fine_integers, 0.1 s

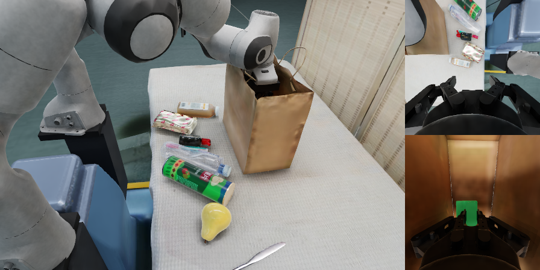R 594 130 82, -1 0 -100, -100 -7 1, 24. L 332 255 315, 0 -1 -100, -100 -3 0, 85. Camera 330 -603 636, 10 75 -65, 99 -13 0
59409,12951,8170,22920,-21419,-108,2432,33232,25518,31514,22447,-21884,65,8489

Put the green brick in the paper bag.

59501,12947,8019,22934,-21421,-72,3634,33232,25518,31514,22447,-21884,64,8489
